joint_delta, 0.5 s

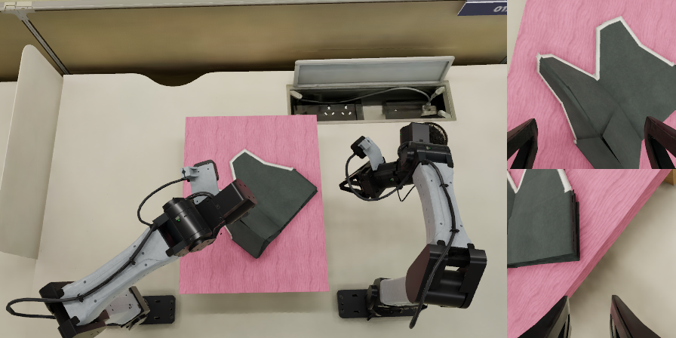R joints -8 91 71 -72 -45 -44, 283 -231 165, 7 70 -71, 59 -60 -54, 31. L joints -57 86 92 -76 -20 -69, 223 76 258, 47 -9 -88, 22 -95 21, 81. Camera 9 8 1126, 31 -1 -95, -3 -100 0

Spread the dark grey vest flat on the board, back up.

R584520606589598290499 L377722679488436237499
